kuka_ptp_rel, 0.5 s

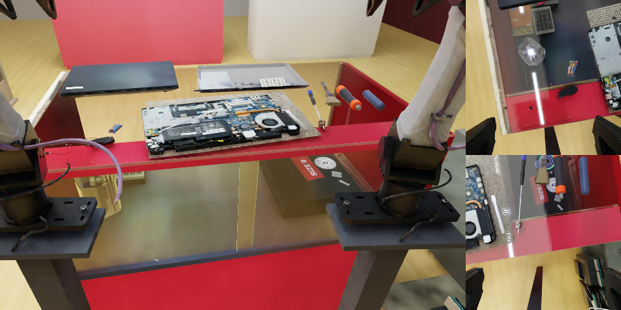R joints -13 75 90 -78 -6 -11, 277 -357 302, 47 -1 -88, -2 -100 0, 90. L joints 13 75 89 -79 7 12, 272 349 291, 43 -3 -90, -2 -100 2, 71. Camera -414 3 417, 83 -5 -55, -5 -100 2

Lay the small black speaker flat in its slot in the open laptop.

L: PTP_REL {A1 -1.33, A2 -1.32, A3 -15.51, A4 8.31, A5 3.60, A6 17.76}
L: GRIP(43.3)
